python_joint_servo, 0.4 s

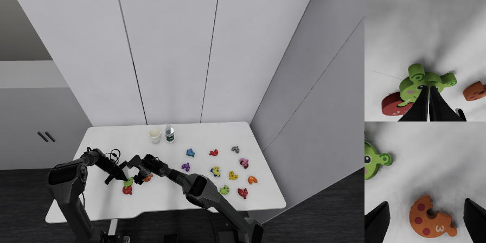R joints 57 145 -126 -2 59 3, 319 170 36, 19 27 -94, 80 -60 -1, 74. L joints 13 117 -65 -31 65 -9, 303 270 27, -19 -51 -84, 67 -69 27, 0. Camera -81 -15 880, 69 -4 -72, -5 -100 1
right.servo_j([1.000, 2.524, -2.202, -0.029, 1.034, 0.058])
right.gripper.move(0.074)
left.servo_j([0.229, 2.044, -1.129, -0.537, 1.130, -0.157])
left.gripper.move(0.000)

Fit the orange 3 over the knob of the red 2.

right.servo_j([1.061, 2.471, -2.112, -0.177, 1.030, 0.489])
right.gripper.move(0.076)
left.servo_j([0.224, 2.052, -1.126, -0.530, 1.120, -0.159])
